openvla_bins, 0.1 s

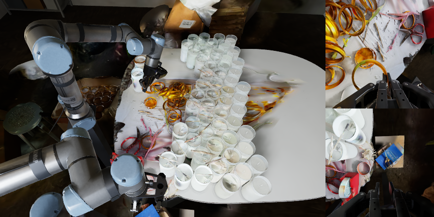R -84 320 726, 0 57 82, -10 82 -57, 26. L -107 -111 1162, -27 77 58, -55 37 -75, 7. Camera 1040, 0 -57 -82

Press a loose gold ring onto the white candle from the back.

128 128 128 128 128 128 77 125 119 121 133 118 107 0
